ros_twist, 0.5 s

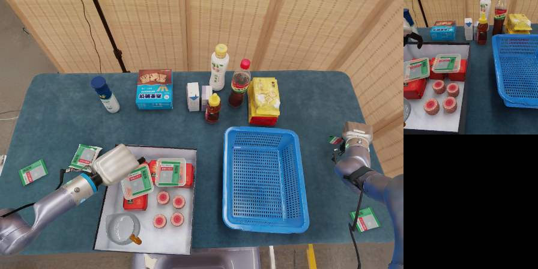R 450 -573 69, 2 9 -100, 86 -51 -3, 6, tips -13 93 103, -34 109 130, -34 80 85, -48 80 71, -62 79 58. L 424 164 133, 15 1 -99, 50 -86 7, 70, tips -6 80 132, 8 138 143, 19 78 94, 34 77 79, 51 79 68. Camera 199 -22 831, 41 -7 -91, -12 -99 2

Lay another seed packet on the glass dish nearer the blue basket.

right_twist: {linear: {x: 0.001, y: -0.001, z: 0.001}, angular: {x: 0.00, y: 0.00, z: 0.00}}
right_gripper: {position: 0.000}
right_thumb: {thumb_x: 0.000, thumb_y: 0.000, thumb_z: 0.000}
right_index: {index_x: 0.000, index_y: 0.000, index_z: 0.000}
right_middle: {middle_x: 0.000, middle_y: 0.000, middle_z: 0.000}
right_ring: {ring_x: 0.000, ring_y: 0.000, ring_z: 0.000}
right_little: {little_x: 0.000, little_y: 0.000, little_z: 0.000}
left_twist: {linear: {x: 0.050, y: 0.066, z: 0.037}, angular: {x: -0.16, y: 0.03, z: 0.67}}
left_gripper: {position: 0.075}
left_thumb: {thumb_x: 0.000, thumb_y: 0.000, thumb_z: 0.000}
left_index: {index_x: 0.000, index_y: 0.000, index_z: 0.000}
left_middle: {middle_x: 0.000, middle_y: 0.000, middle_z: 0.000}
left_ring: {ring_x: 0.000, ring_y: 0.000, ring_z: 0.000}
left_little: {little_x: 0.000, little_y: 0.000, little_z: 0.000}
